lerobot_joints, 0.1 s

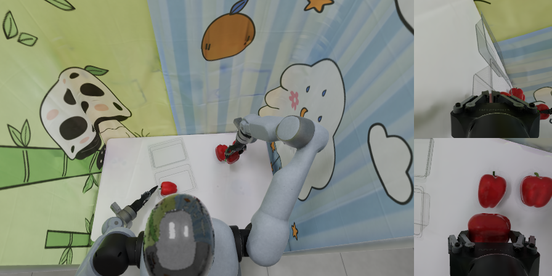R joints 56 67 -135 91 139 -41 -12, 457 -217 142, -8 20 -98, 34 -92 -21, 76. L joints 114 -51 -34 -106 -94 19 20, 334 208 56, 74 -58 -34, 11 -41 91, 7. Camera -44 -47 1294, 48 -3 -88, -5 -100 0
{"right_j1.pos": 55.9, "right_j2.pos": 67.5, "right_j3.pos": -135.2, "right_j4.pos": 90.7, "right_j5.pos": 139.1, "right_j6.pos": -40.6, "right_j7.pos": -12.1, "right_grip.pos": 75, "left_j1.pos": 114.4, "left_j2.pos": -50.8, "left_j3.pos": -33.9, "left_j4.pos": -106.1, "left_j5.pos": -94.0, "left_j6.pos": 18.8, "left_j7.pos": 19.5, "left_grip.pos": 7}

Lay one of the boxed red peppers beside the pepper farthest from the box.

{"right_j1.pos": 55.5, "right_j2.pos": 66.0, "right_j3.pos": -136.7, "right_j4.pos": 88.8, "right_j5.pos": 135.6, "right_j6.pos": -40.5, "right_j7.pos": -15.0, "right_grip.pos": 49, "left_j1.pos": 114.4, "left_j2.pos": -50.8, "left_j3.pos": -33.9, "left_j4.pos": -106.1, "left_j5.pos": -94.0, "left_j6.pos": 18.8, "left_j7.pos": 19.5, "left_grip.pos": 0}
